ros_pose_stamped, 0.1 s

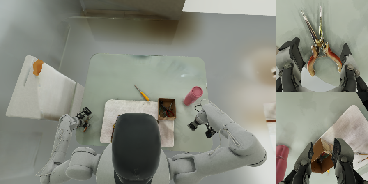R 260 -391 181, -18 7 -98, -66 73 17, 38. L 272 426 9, 20 -17 -97, -62 -78 1, 72. Camera 65 -16 1336, 35 2 -94, 6 -100 0
right_pose: {position: {x: 0.2595, y: -0.3915, z: 0.1810}, orientation: {x: 0.359, y: -0.928, z: -0.065, w: 0.072}}
right_gripper: {position: 0.0379}
left_pose: {position: {x: 0.2721, y: 0.4263, z: 0.0085}, orientation: {x: 0.935, y: -0.328, z: 0.124, w: 0.046}}
left_gripper: {position: 0.0716}

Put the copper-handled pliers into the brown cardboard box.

right_pose: {position: {x: 0.2597, y: -0.3915, z: 0.1809}, orientation: {x: 0.359, y: -0.928, z: -0.066, w: 0.072}}
right_gripper: {position: 0.0380}
left_pose: {position: {x: 0.2713, y: 0.4271, z: 0.0077}, orientation: {x: 0.936, y: -0.327, z: 0.122, w: 0.045}}
left_gripper: {position: 0.0673}
